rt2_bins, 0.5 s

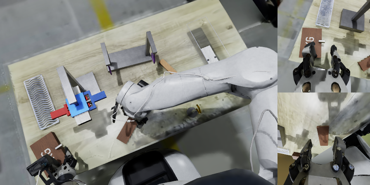R 341 -48 71, -2 7 -100, -82 -57 -2, 71. L 320 263 95, 80 11 -59, 21 -97 9, 49. Camera 219 -15 908, 24 -11 -96, -40 -91 0

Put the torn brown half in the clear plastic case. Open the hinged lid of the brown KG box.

0 127 128 123 112 124 136 103 132 131 120 144 135 128 149
